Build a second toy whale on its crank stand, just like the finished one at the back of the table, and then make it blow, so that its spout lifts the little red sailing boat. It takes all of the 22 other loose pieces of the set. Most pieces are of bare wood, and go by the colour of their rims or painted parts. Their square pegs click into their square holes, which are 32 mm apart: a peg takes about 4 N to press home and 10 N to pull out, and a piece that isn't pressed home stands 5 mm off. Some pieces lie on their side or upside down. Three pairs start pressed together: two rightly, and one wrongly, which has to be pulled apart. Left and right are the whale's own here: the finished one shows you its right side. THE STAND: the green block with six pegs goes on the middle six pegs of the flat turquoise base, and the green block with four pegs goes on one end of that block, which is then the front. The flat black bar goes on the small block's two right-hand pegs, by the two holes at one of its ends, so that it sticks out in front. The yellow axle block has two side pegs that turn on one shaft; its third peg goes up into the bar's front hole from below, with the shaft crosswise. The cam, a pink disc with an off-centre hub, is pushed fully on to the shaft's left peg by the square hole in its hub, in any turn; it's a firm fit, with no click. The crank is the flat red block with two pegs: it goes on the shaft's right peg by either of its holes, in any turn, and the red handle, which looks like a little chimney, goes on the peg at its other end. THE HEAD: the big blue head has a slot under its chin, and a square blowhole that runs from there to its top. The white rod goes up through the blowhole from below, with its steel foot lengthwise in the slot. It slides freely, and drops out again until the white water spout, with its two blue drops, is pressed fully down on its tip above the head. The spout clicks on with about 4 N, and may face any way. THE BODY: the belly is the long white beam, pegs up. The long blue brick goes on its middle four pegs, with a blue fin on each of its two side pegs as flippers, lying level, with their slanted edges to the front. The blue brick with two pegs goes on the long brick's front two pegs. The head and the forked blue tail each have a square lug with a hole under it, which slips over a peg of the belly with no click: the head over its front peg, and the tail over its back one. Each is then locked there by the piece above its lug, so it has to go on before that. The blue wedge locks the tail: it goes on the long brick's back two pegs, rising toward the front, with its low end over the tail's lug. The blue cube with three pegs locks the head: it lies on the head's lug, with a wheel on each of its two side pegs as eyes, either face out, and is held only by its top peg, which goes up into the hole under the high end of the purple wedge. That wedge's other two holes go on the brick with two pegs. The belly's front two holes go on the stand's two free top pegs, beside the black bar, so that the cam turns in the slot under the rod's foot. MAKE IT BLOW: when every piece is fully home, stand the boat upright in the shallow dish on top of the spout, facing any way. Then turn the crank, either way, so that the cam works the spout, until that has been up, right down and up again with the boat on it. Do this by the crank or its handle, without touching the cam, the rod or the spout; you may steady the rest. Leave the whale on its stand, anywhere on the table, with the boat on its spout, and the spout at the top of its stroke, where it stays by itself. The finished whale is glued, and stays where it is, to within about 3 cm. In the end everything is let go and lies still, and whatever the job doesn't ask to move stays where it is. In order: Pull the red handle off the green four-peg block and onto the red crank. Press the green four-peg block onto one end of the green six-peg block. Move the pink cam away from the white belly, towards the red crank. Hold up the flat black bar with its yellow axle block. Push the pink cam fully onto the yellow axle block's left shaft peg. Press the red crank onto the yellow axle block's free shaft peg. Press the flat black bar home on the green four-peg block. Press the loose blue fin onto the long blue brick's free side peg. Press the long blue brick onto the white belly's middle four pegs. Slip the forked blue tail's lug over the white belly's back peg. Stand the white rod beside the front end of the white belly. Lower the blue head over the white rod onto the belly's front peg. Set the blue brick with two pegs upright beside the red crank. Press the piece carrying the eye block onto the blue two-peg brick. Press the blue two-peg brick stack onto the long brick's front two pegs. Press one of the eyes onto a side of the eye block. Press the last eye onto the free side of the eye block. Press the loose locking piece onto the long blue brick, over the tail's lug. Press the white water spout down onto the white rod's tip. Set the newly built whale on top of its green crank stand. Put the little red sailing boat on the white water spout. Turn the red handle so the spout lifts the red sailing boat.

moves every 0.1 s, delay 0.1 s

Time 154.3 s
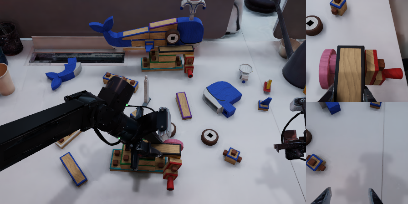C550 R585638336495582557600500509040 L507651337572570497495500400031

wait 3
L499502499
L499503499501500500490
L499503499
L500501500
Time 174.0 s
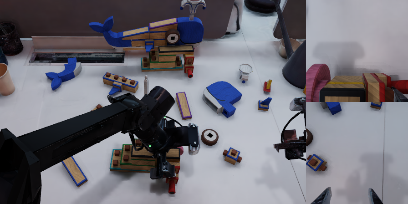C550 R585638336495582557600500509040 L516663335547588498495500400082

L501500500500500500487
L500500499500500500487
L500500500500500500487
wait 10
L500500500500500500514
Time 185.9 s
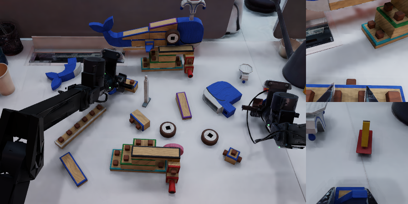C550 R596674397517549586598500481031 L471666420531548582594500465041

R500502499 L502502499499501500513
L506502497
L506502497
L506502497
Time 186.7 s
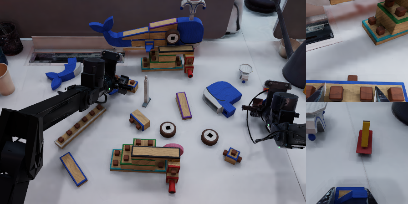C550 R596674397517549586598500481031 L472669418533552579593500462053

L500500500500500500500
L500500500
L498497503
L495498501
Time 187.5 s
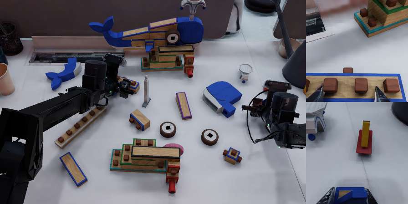C550 R596674397517549586598500481031 L473669416534553578592499461054

L496499502
L496494503501499500500
L495490503502498499500
L495489505503498499500
L495487508504498499500
L495488509505498500500
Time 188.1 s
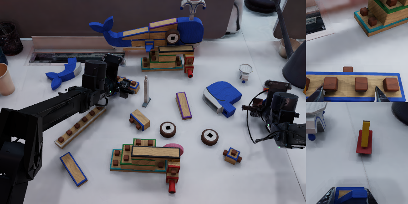C550 R596674397517549586598500481031 L473668415534554577592498461054

L495488511506498499500
L496488511506498499500
L495488510506498500500
L495488509506499500500
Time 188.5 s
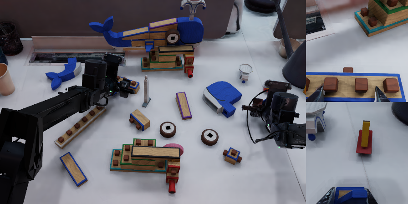C550 R596674397517549586598500481031 L473668416534553577592498461054

L495488509506499500500
L495488509506499500500
L497488508505499500500
L498489507505499500500
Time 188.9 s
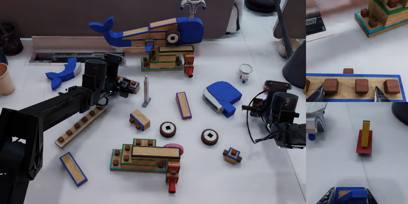C550 R596674397517549586598500481031 L473668416534553578592498461054

L499490505504499500500
L500491504503500499500
L500494502
L501495501
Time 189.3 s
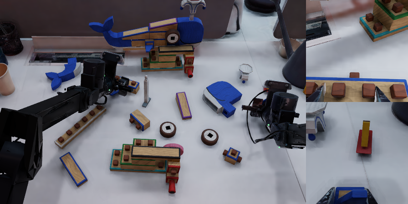C550 R596674397517549586598500481031 L472667418533551580593499463054

L501497501
L501497500
L501498500
hold
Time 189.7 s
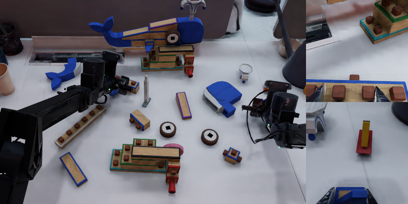C550 R596674397517549586598500481031 L472667418533550580593499462054

hold
L502500500
L503502501
L504503501501500501500
L504505500
L503507500499500501479
L501506500499500501479
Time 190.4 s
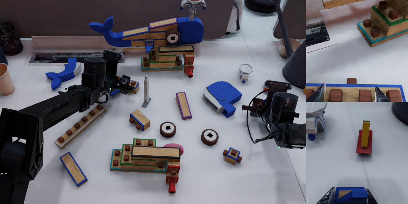C550 R596674397517549586598500481031 L473666418534549581592500462046

L500505499499500501487
L500507498
L500506499
L500506499
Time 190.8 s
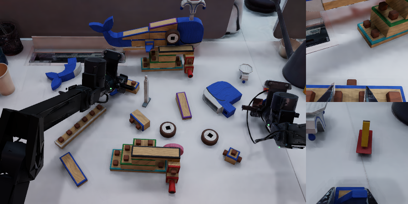C550 R596674397517549586598500481031 L473666419533548581592500462033

L500505499
L500505498
L500505498
L500504499
L500504499
L500504499
L500504498
L500504499
L500504499
L500503499
L500503499
L500503499
L500503499
L500503499
L500503499
L500502499
L500502499
L500502499
L500502499
L500502499
L500502499
L500502499
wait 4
L498497496500500500513
L497492492500500500513
L495493484499501500508
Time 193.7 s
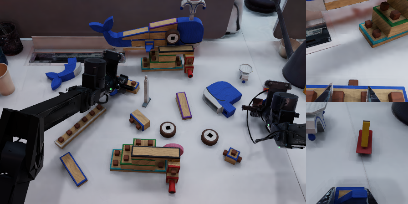C550 R596674397517549586598500481031 L472666418532549581593501463044

L495495481
L497495487
L497483496505500498500
L498466504511500496500
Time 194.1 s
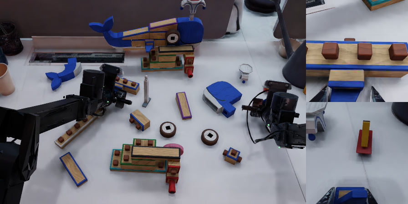C550 R596674397517549586598500481031 L470676407531560574592499462045

L498464506512500496500
L498467507511500496500
L499467509511500496500
L499468511511500496500
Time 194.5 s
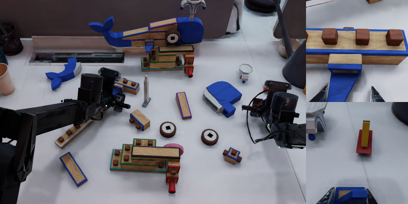C550 R596674397517549586598500481031 L469676405531559575592500462045

L500469512511500496500
L500471512511500496500
L500472513510500496500
L500471513510500497500
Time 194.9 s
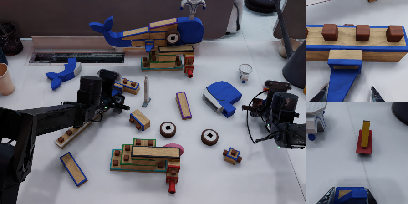C550 R596674397517549586598500481031 L469676404531558575592500462045

L500471512509500497500
L500471513509500497500
L500471513509500496500
L500471512509500496500
L500471512509500497500
L501474511508500497500
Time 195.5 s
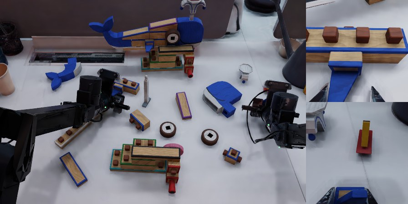C550 R596674397517549586598500481031 L469675405532556577592500462045

L501480508506500498500
L501489504504500499500
L501496501
hold
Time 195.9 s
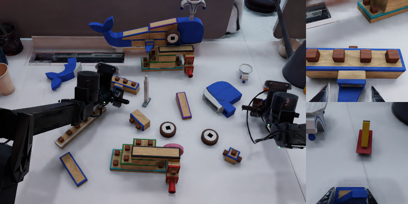C550 R596674397517549586598500481031 L469670408533551580592501462045

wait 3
L502503502
L503505504
L503505504
L502509505
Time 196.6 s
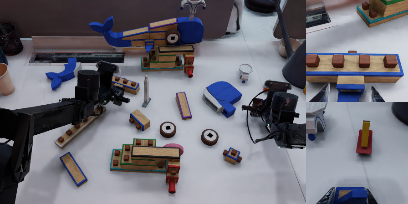C550 R596674397517549586598500481031 L470669409533549580592501461045

L502511506
L502510505
L501510504
L501511504
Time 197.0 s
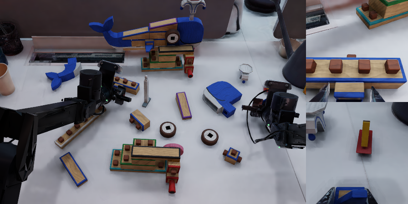C550 R596674397517549586598500481031 L471670411533549581592501461045

L500510503498499500474
L500509500498499500474
L500508500498499500484
L500507500498499500489
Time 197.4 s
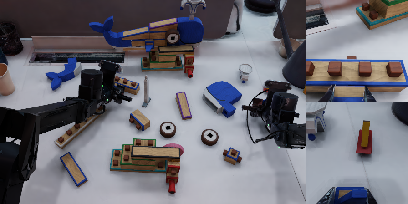C550 R596674397517549586598500481031 L471671412533549581592501462031

L500507500498499500489
L500507499498500501489
L499507499
L499507499
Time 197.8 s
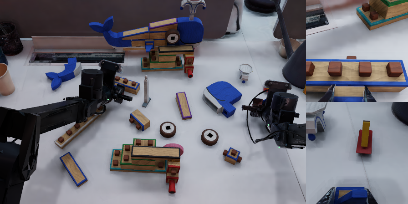C550 R596674397517549586598500481031 L471671412533549581592500462031

L499506498
L499506498
L499506498
L499505498
L499505498
L499505498
L499504498
L499504498
L499504499
L499504499
L499504499
L500503499
L499503499
L499503499
L499503499
L500503499
L500503499
L500503499
L500503499
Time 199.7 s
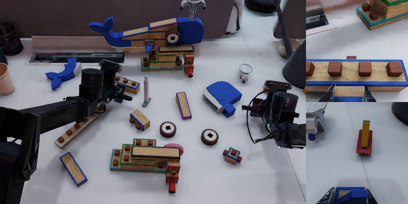C550 R596674397517549586598500481031 L471671412533549581592501462031

L499502499
L499502499
L500502499
L500502499
L500502499
L500502499
L500490499
L500478499
L501466500496500494490
L502457501494501487490
R499488500 L504448503494501481490
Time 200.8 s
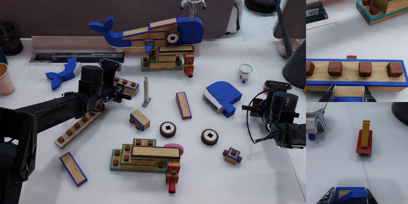C550 R596674397517549586598500481031 L471669410534558574592494462031

R498477500 L506441505495501478490
R489469499498497506490 L507434508497501478490
R481461502498494512490 L507429509498501478490
R471457506500492517490 L509429507499502478490
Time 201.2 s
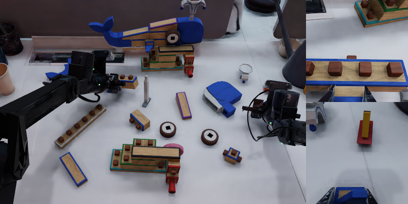C550 R594673392511561578598505483031 L470659409546561565589467468031

R466453510503492519490 L508433505498502478490
R464452512504493519490 L510438500497502478490
R464451513505493518490 L512441496497502478490
R465452513505493518490 L515447489497502479490
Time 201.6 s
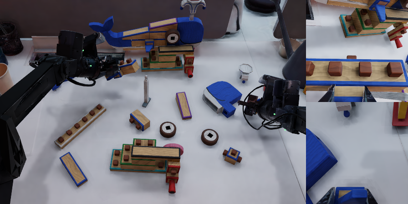C550 R581669390489570570596527488031 L471647408559558557579444476031

R464454513505493519490 L517448484497502479490
R464454513505493519490 L519449480499502478490
R464453513505492519490 L520451479500502478490
R463454513505492519490 L521456479500502478490
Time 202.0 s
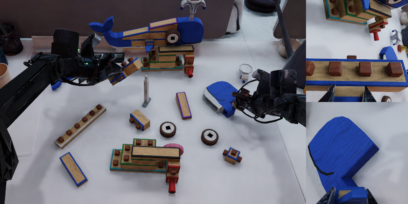C550 R568663388467571562587548491031 L476643398570553548565425489031

R463456512505493519490 L522459479500502478490
R462460511504493519490 L521459479501502477490
R463461511503492519490 L521459478501502477490
R463459511504492520490 L520458478501502477490
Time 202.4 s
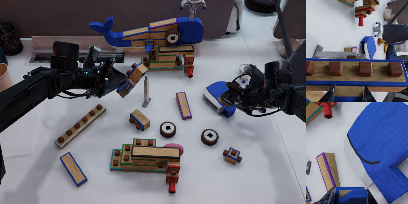C550 R555658387446566552574567491031 L481642387579543543547412503031

R463459510504492520490 L521458478501502478490
R462459509504492520490 L520459477501502478490
R462459509504492520490 L520460476501502477490
R462459508504492520490 L519460476501503477490
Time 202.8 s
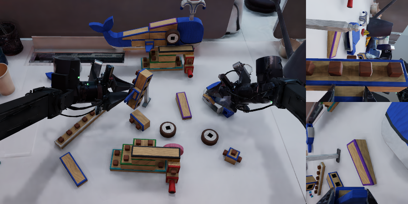C550 R542653385428556542556582488031 L487641377587531539526405518031

R462459508504492520490 L518460476501503478490
R462458508505492521490 L515460479502502480490
R463458508505492521490 L514460482504502482490
R463457507505492521490 L509461491508502488490
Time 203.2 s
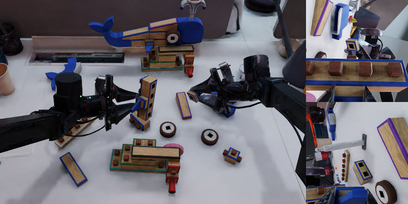C550 R528649384414541531536591482031 L492640368591518538506405530031

R463456505505492521490 L505463497510502492490
R463456503505492521490 L503465500512502495490
R466458502506492520490 L502467500512502495490
R477463503507494515490 L502467500512502496490
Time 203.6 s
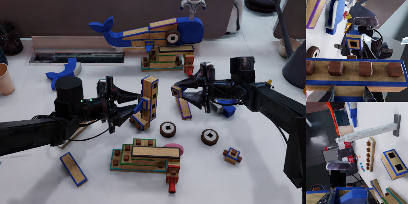C550 R515643383405522521516595474031 L493639368591516537503405531031

R482465501508495513490 L502467500512502496490
R485465499509496512490 L502473500510501496490
R484466498510496511490 L502483501507501498490
R485467498510496510490 L501492500504500499490
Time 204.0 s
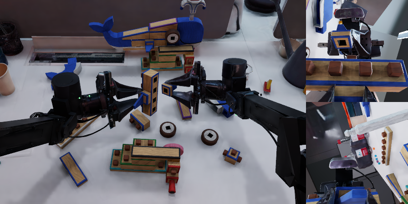C550 R510641382402511517505595470031 L494632368592509537501403523031

R490469499511497507490 L501496500
R494471498512499505490 L501498500
R495472497512499503490
R494470497513499503490
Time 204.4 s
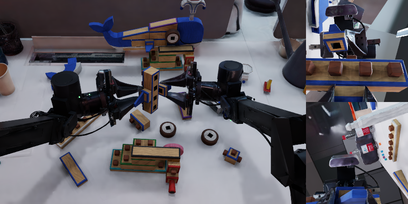C550 R507641381401507515502594467031 L494631368593508537500402521031

R493467497514500503490
R493466496514500503490
R495466499514500503490
R498466501515500503490
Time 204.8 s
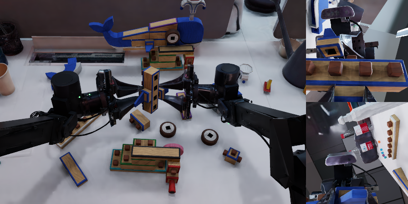C550 R505641379401507514502594466031 L494631368592508537500402521031

R500468503515501503490
R500468503514501503490
R500467503514501503490
R500467503514500503490
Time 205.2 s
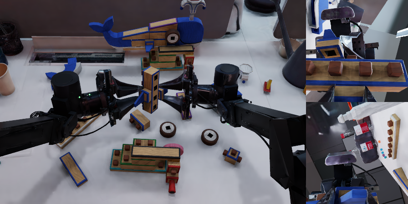C550 R505640379401507515501595468031 L494631368592508537500402521031

R500472502513500503490
R500483501509500502490
R500492500504500501490
R500496500
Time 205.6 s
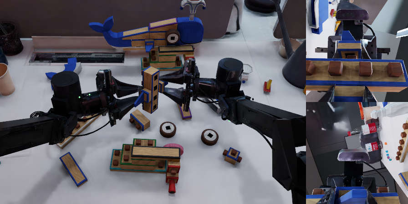C550 R505633379401503516499597477031 L494631368592508538500402521031

R500497500
hold
hold
hold
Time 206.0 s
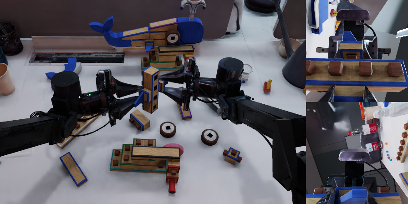C550 R505633379401503516499598478031 L494631368592508537500402521031

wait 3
R500500500501499501490
R501500500501498502490
R500501500
R499506499
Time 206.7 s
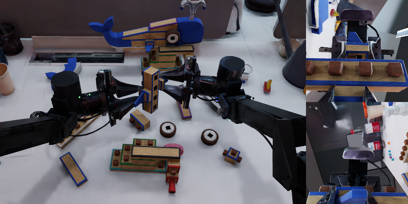C550 R505630379401500514497598481031 L494631368592508537500402521031

R499508499
R498507499
R497508498
R497508497
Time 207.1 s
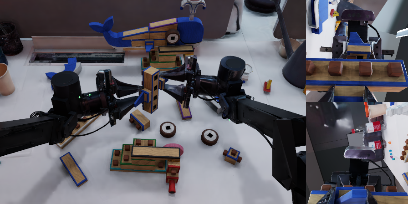C550 R505631379401500515497598481031 L494631368592508537500402521031

R496507497
R495505496
R494504496
R494504495
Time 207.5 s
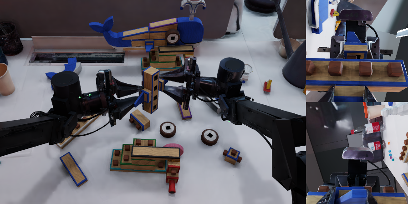C550 R505632379401500516497598480031 L494631368592508537500402521031

R494503495
R495502494
R495502494
R495502495
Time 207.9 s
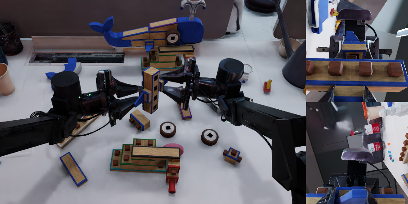C550 R504632379401500516497598480031 L494631368593508537500402521031

R495502495
R495502495
R495502495
R496502495
R496501495
R497500495
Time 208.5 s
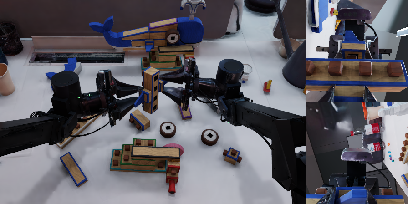C550 R504632379401501517497598479031 L494631368593508537500402521031

R497500496
R497500496
R497500496
R497500496
R497500497
R498500497
R498500497
R498500497
R498500497
R498500497
R498500497
R498500497
R498500497
R500500499
R502499501500501500490
R503500503
R504500504
R505501506
R507502508500499500490
R508503509
R511505510
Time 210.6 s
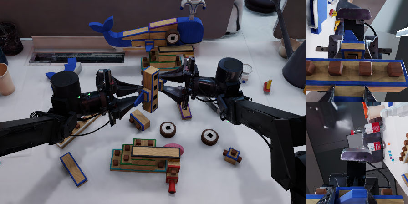C550 R504632380401500514497598480031 L494631368592508538500402520031

R511505510 L500502499
R510504508 L499502499
R508503507
R508503506499503499490
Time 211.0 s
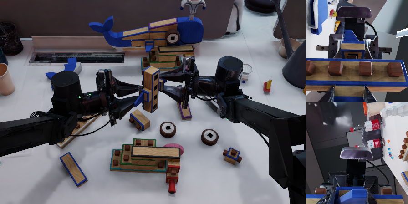C550 R504632380401500512498598480031 L494631368592508538500402520031

R507503506499503499490
R507502507500503500490
R509501510501505500490
R511501512501506500490 L501499498
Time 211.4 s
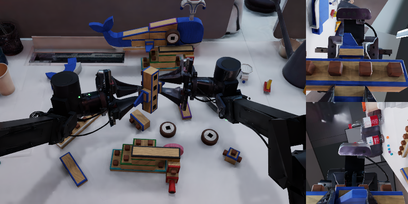C550 R503632378400500509498598479031 L494631368592508538500402521031

R511502512500506500490
R511502512500506500490
R511502511500506500490
R509502511500506500490
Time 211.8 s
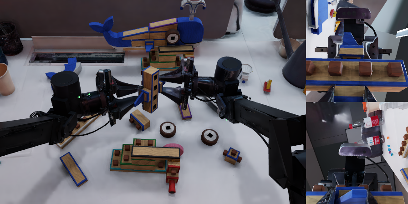C550 R503632378400500510498598480031 L494631368592508538500402520031

R508502510500505499490
R505502507499504499490
R502501504
R500500502
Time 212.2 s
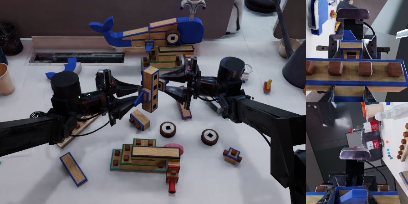C550 R506633381401501514498598479031 L494631368592508538500402520031

hold
hold
hold
hold
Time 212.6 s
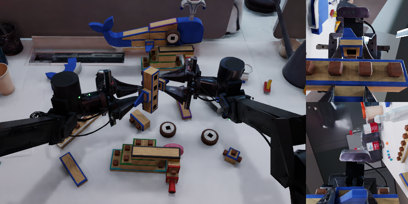C550 R506633381401501514498598479031 L494631368592508538500402520031

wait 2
R498498497
R497498495501499500490
R497498494
R498498496
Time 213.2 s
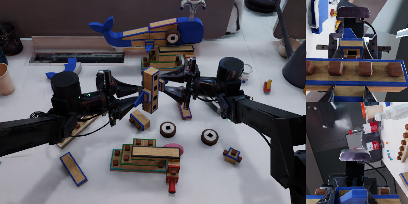C550 R505633380401501514498598479031 L494631368592508537500402521031

R500499497
R500499497
R499498496
R498498496
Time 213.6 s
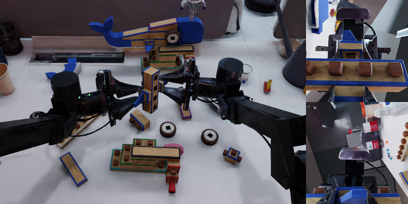C550 R504633379401501514498598479031 L494631368592508537500402521031

R497498497
R497498497
R497499497
R497499497
